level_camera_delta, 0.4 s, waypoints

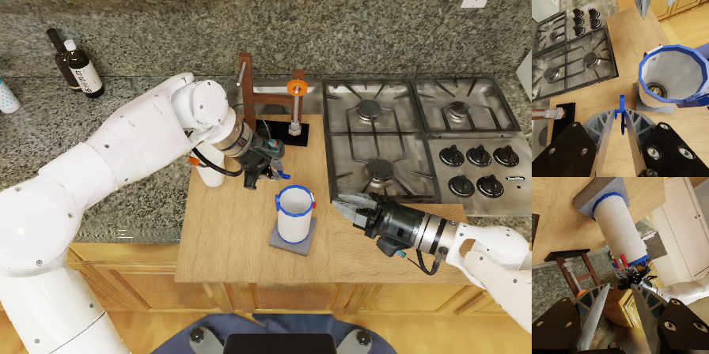R 140 674 406, -85 16 51, -52 -43 -74, 36. L 8 707 494, 50 86 8, -23 22 -95, 13. Camera 877, -2 82 57, 100 3 0

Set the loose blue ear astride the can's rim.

R525471507488510522499 L555440484517488482487
